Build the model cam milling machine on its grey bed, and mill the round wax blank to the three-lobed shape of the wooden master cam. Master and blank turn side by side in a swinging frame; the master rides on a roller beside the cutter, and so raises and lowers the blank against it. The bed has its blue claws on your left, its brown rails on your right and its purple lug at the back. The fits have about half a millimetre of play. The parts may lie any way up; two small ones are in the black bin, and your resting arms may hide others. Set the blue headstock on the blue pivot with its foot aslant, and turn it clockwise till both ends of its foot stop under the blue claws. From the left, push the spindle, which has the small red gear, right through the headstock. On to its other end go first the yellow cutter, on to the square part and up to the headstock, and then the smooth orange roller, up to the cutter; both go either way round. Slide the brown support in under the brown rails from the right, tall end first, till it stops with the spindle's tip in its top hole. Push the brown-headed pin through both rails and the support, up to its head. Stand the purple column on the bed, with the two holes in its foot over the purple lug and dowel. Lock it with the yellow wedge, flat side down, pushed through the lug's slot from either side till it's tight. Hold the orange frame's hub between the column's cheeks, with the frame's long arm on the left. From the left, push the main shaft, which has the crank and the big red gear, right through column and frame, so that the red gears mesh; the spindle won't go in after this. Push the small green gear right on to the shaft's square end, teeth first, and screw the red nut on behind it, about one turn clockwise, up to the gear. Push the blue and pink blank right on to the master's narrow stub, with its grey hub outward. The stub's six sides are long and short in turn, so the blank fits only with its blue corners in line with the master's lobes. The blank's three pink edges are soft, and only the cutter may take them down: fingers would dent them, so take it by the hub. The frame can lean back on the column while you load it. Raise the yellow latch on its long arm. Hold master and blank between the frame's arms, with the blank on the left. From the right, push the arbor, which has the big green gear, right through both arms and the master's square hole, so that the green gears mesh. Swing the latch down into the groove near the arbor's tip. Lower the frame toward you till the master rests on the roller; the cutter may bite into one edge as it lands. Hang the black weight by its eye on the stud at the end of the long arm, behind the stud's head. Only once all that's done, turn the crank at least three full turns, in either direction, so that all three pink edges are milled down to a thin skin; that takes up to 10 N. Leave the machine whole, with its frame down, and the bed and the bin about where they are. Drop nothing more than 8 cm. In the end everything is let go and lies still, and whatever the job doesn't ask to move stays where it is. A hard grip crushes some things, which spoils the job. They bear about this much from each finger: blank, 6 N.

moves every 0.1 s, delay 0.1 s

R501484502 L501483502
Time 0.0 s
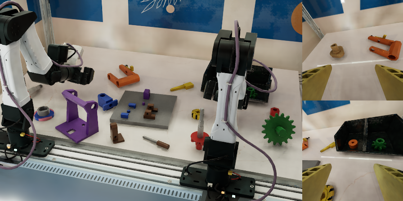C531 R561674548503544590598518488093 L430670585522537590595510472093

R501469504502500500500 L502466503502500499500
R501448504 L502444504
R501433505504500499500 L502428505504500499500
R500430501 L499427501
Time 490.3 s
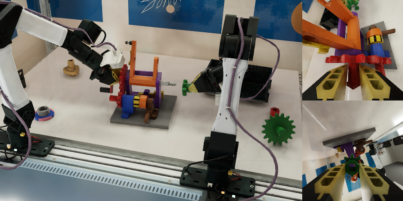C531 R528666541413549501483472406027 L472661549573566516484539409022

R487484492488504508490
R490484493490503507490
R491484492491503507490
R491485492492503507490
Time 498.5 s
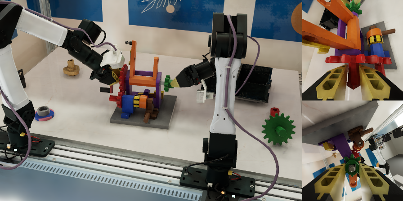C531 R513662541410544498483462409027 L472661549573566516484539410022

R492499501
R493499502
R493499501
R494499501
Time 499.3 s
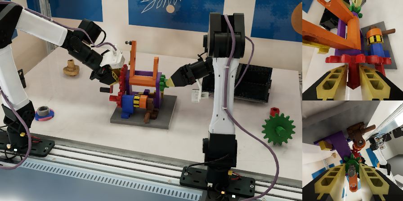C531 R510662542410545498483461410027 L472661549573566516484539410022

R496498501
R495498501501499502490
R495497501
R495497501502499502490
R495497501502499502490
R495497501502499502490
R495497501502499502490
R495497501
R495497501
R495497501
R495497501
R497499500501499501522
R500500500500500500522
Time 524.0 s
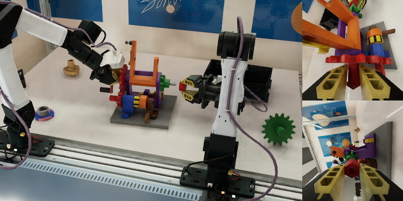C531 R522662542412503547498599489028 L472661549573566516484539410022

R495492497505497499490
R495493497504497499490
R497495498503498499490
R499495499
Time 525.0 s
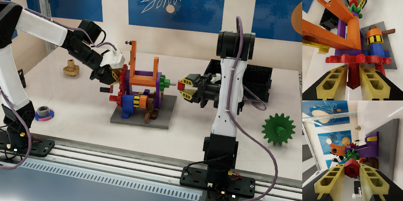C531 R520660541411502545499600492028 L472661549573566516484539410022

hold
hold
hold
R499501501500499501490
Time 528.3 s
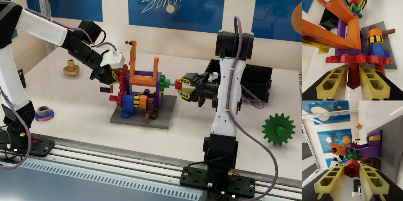C531 R518660541409502542498600493028 L472661549573566516484539409022

R492500502
R500500500500500500490
R500500500
R503500499
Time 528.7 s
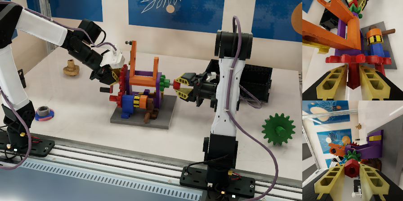C531 R517660541410502543498600492028 L472661549573566516484539409022

hold
R502500500
R501500500
R500500500493500502490
R500500500485499504490
R500500500478500505490
R501499500474501505490
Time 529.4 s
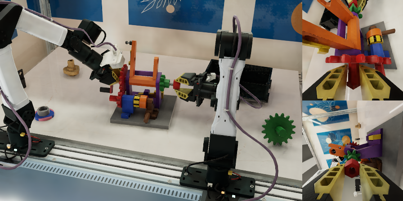C531 R517660542409503541496599484028 L472661549573566516484539409022

R501500500471501506490
R501500500471501505490
R501500499472501505490
R501500499472502505490
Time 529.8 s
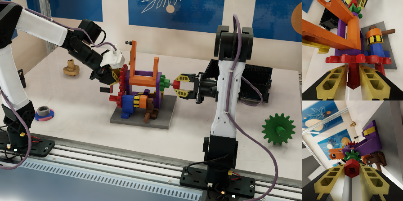C531 R517660542408508538491591460028 L472661549573566516484539409022

R501500499472502504490
R501500499472502504490
R501500499471502504490
R501500499472502503490
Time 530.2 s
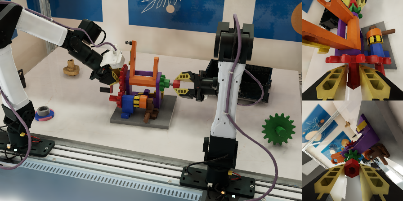C531 R516661542407512535486576436028 L472661549573566516484539409022

R501500499473502502490
R500500499473502502490
R500500499473501502490
R500500499473501503490
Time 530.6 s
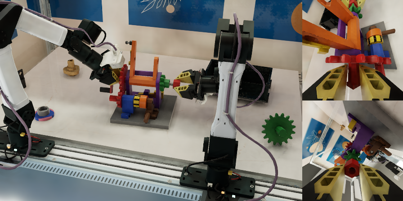C531 R517661542406518531482551416028 L472661549573567516484539409022

R500500498473500504490
R500500498474500504490
R500500498474500504490
R500500498474500504490
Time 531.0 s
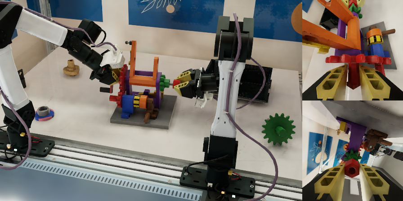C531 R516661542405520525480525405028 L472661549573567516484539409022

R500499498474500504490
R500499498473499504490
R500499498473499504490
R500499498473499504490
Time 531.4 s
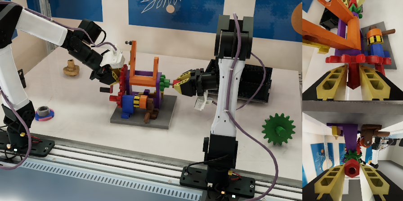C531 R516661542404521520480501402028 L472661549573567516484539409022

R500499498474500504490
R501499498474500504490
R501499498474500505490
R501499498472500506490
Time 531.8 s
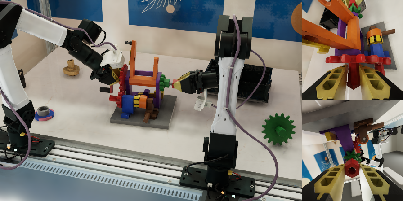C531 R516661542403521514481476405028 L472661549573567516484539409022

R500499498472500506490
R500499498472500506490
R500499498480500504490
R500499498487500503490
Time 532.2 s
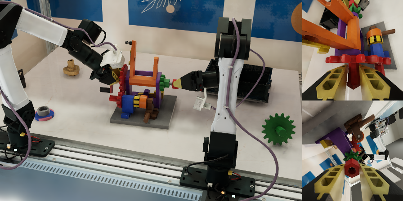C531 R516661541402519507484449415028 L472661549573567516484539409022

R501499498493500502490
R501499498494501501490
R501499498495501501490
R500499498496500501490
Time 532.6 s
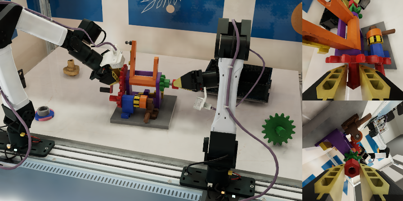C531 R516661541402519507484447417028 L472661549573567516484539409022

R500499498496500501490
R500499498496500501490
R500499498497500501490
R500499498
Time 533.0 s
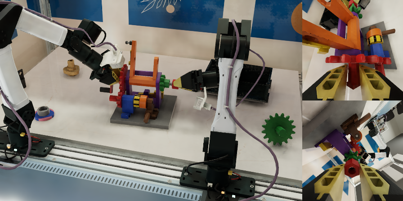C531 R516661541402519506484445418028 L472661549573567516484539409022

R500499498
hold
hold
hold
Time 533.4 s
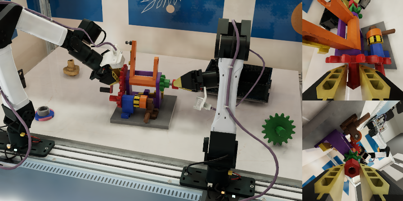C531 R516661541402519506485445418028 L472661549573567516484539409022

R500499499499501500529
R500499499499501500529
R500499499499500500525
hold
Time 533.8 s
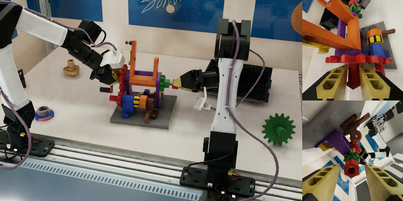C531 R516661541402518506485444418055 L472661549573567516484539409022

hold
hold
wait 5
R500500499507500498500
R500499499514501497500
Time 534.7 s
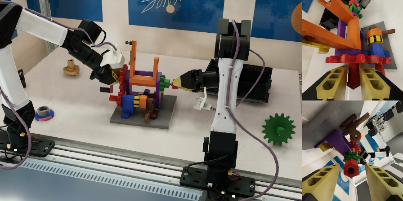C531 R516661541402518506485444419055 L472661549573567516484539409022

R500498500522501495500
R501493504530501494500
R502491508534501493500
R502493509535500493500
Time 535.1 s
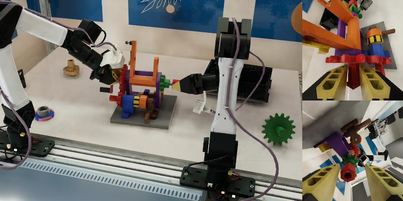C531 R515662538403521509483458411055 L472661549573567516484539409022

R502495510535500493500
R502495510536500492500
R502494510538500492500
R502492511539500492500
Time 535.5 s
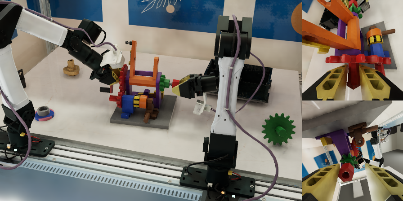C531 R515663538404523515481482403055 L472661549573567516484539409022

R503492512538501492500
R502491512538501492500
R502490511537500492500
R502490511537500492500
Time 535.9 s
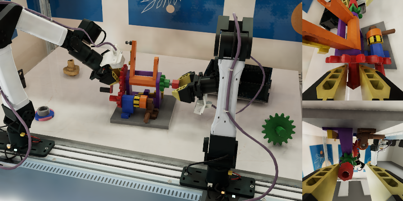C531 R515663539405523522480511403056 L472661549573567516484539409022

R502490511537500492500
R502490510538500492500
R501489510538500492500
R501489510538500492500
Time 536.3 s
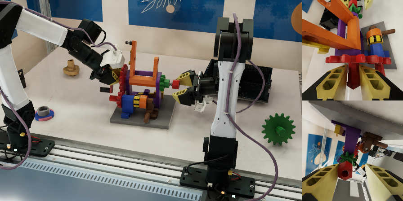C531 R516664539406522528481535408056 L472661549573567516484539409022

R501488509537500492500
R501487508537500492500
R500487508538500492500
R500486508538500491500
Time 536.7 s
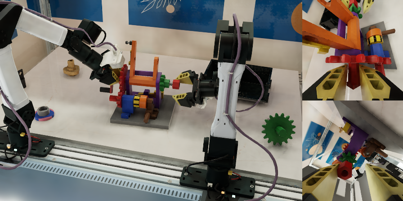C531 R516664540408519534483559421056 L472661549573567516484539409022

R500486506538499492500
R500486505538499492500
R499485505539499492500
R499486505540499492500
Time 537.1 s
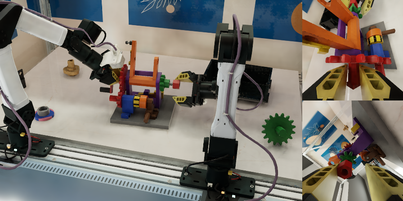C531 R516663540409514539487579441056 L472661549573567516484539409022

R500487506540499491500
R500487506540499491500
R500486505541499491500
R499486505542499491500
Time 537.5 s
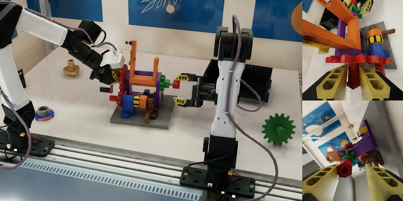C531 R516664540410509542491592462056 L472661549573567516484539409022

R499485503535499492500
R499485502526499494500
R499485501520499495500
R499487501517499496500
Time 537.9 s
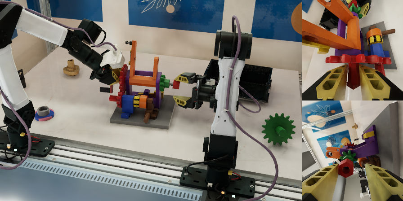C531 R516663541410504543494597478056 L472661549573567516484539409022

R499488501515499496500
R499489501515499496500
R499490501513499497500
R499491501511499497500
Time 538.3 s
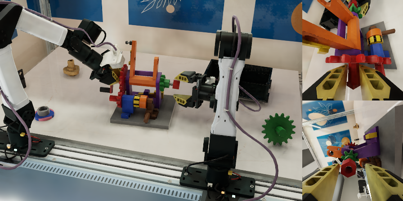C531 R516662541410504543496598483056 L472661549573567516484539409022

R499493500509500498500
R500494501507500498500
R500495501505500499500
hold
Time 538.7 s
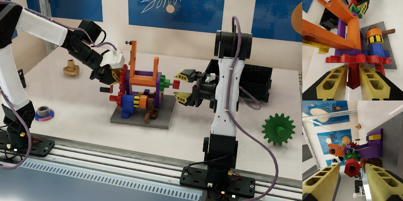C531 R516660541410502543498600491056 L472661549573567516484539409022

hold
hold
hold
hold
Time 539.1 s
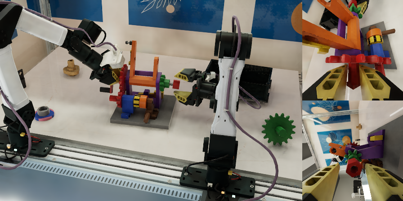C531 R516660541410501543498600493056 L472661549573567516484539409022

R500500499500503500460
R499499499502506499460
R500499499502506499463
R500498500502504499471
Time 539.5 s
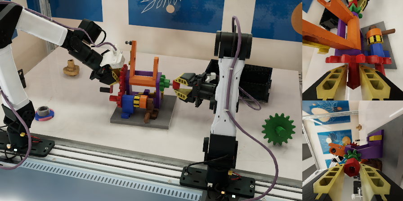C531 R516660541411501546498600494030 L472661549573567515484539409022

R499498500501503499471
R499498500501502499471
R499498500
R499498500
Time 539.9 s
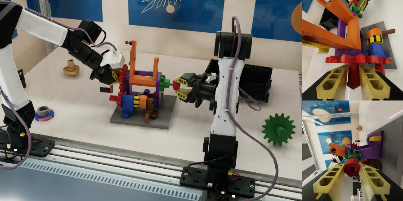C531 R516660541411501546499600495030 L472661549573567515484539409022

R499498500
R499498500
R499498500
R499498500
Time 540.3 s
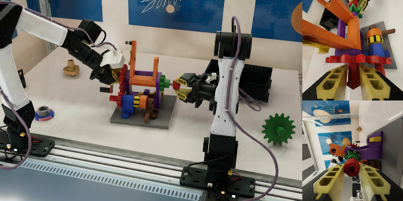C531 R516660541412502548499600495030 L472661549573567516484539409022

R499498500
hold
hold
hold
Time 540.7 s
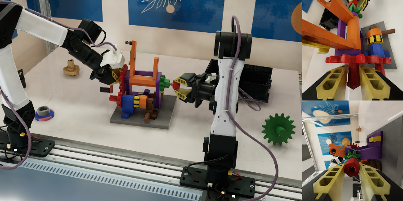C531 R516660541412502548499600494030 L472661549573567516484539409022

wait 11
R500499500493500502490
R499498500485500503490
R499499500478499505490
R499499500475499506490
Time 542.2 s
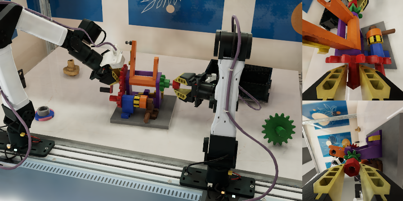C531 R516660541413505549498599486029 L472661549573567515484539409022

R499499501474498506490
R499499501473498507490
R499499501472498507490
R499499501471498508490
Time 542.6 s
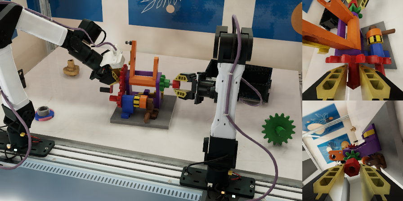C531 R516660541412513546492591460029 L472661549573567515484539409022

R499499500471498508490
R499499501470498508490
R499499500470498508490
R499499500470498508490
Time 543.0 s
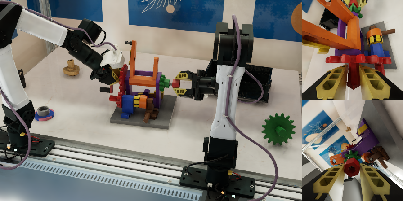C531 R516660542411520541488577437029 L472661549573567516484539409022

R499499500470499508490
R499499500470499508490
R499499501470499508490
R499499501470499509490
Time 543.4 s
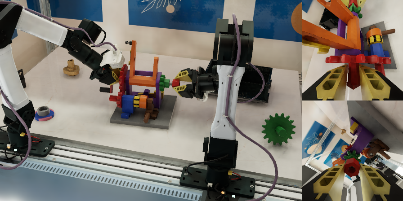C531 R516660542410526536485557419029 L472661549573567515484539409022

R499500501469499510490
R499500501469499511490
R499500501469499511490
R499500500469499511490
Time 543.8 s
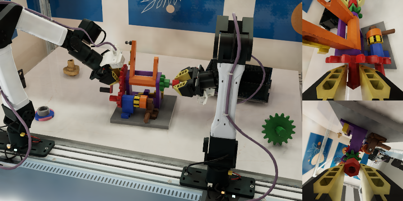C531 R516661542409530529483536408029 L472661549573567515484539409022

R499500500468500511490
R499500500468500512490
R499500500468500512490
R498500500467501512490
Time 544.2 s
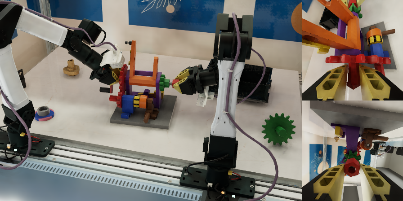C531 R516661542407532520482507402029 L472661549573567515484538409022

R498500500467501512490
R498500500467501512490
R498500501465502512490
R498500500465502512490
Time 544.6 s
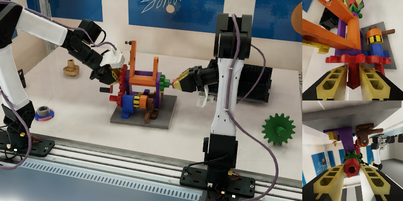C531 R516661542406531511482481403029 L472661549573567515484538409022

R499500500465502512490
R499500500464503512490
R499500500471503511490
R499500500479503509490
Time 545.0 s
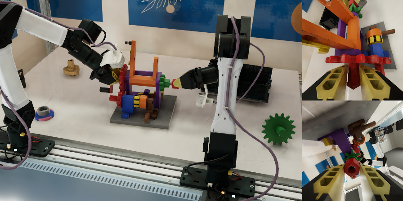C531 R516661542404529504484459410029 L472661549573567515484538409022

R499500500484504508490
R499500500485504508490
R499500500485504508490
R499500500485504508527
R499500500485504508527
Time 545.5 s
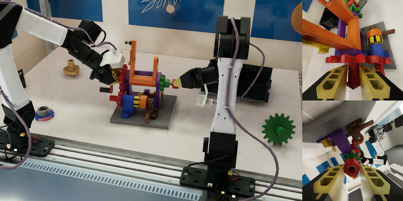C531 R516661542404528503484458411031 L472661549573567515484539409022

R499500500485504508524
R499503498486503506500
R500502496488502504500
R500500496491501502500
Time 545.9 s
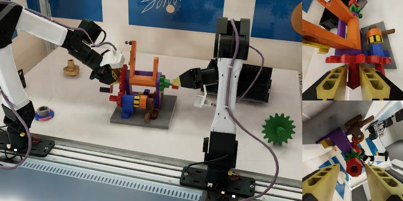C531 R515661543403523504485451414055 L472661549573567515484539409022

R501499496494500501500
R501500498497500500500
hold
hold
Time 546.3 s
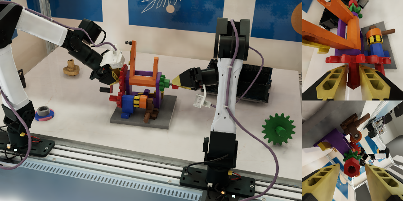C531 R515661542402521503485445418055 L472661549573567515484539409022

hold
R501501499508500497500
R502501499516500496500
R502501499523500494500
R502496500530500492500
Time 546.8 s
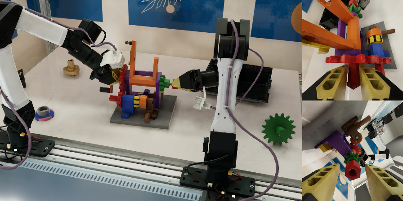C531 R515663541402522504485447417055 L472661549573567515484539409022

R503491503535500491500
R503491505537500491500
R503494506537500491500
R503496507537500491500
